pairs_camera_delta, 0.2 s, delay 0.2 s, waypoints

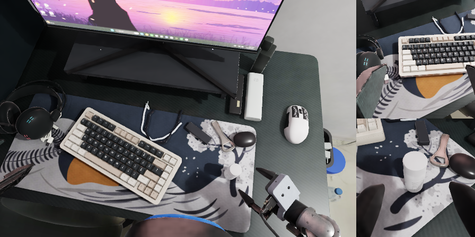R 177 153 569, -61 -39 69, 71 -65 26, 67. L -320 71 451, 48 -41 77, 82 51 -24, 82. Camera 670, 0 -37 -93

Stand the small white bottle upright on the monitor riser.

R: position x=-10 y=-4 z=+14 rotation rx=-0.3 ry=-0.4 rz=-0.2 grip=-1
